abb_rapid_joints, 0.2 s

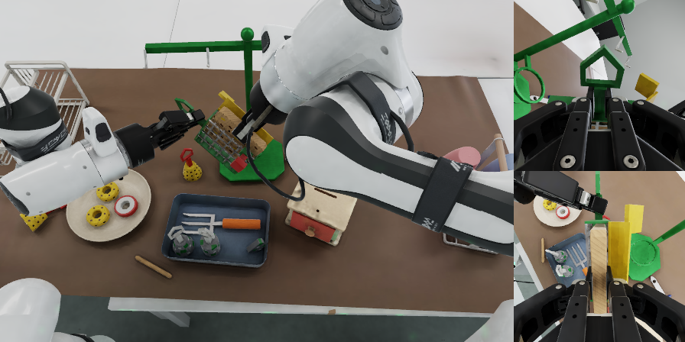R joints 56 -16 -9 -118 5 130 -12, 381 39 358, 22 42 -88, 85 -52 -3, 17. L joints -96 -73 70 -150 137 166 -141, 438 138 323, 64 -75 -16, -19 -36 91, 13. Camera -14 -2 856, 52 2 -85, 3 -100 0
T_ROB_R: MoveAbsJ [56.3,-15.8,-8.6,-117.5,5.3,129.7,-12.2], vmax, fine, tool0;
T_ROB_R: g_MoveTo 17.4;
T_ROB_L: MoveAbsJ [-95.8,-73.4,69.5,-150.0,136.8,165.6,-141.5], vmax, fine, tool0;
T_ROB_L: g_MoveTo 13.2;

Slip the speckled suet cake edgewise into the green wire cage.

T_ROB_R: MoveAbsJ [56.4,-14.9,-8.4,-117.3,5.3,130.1,-12.2], vmax, fine, tool0;
T_ROB_R: g_MoveTo 16.1;
T_ROB_L: g_MoveTo 0.5;
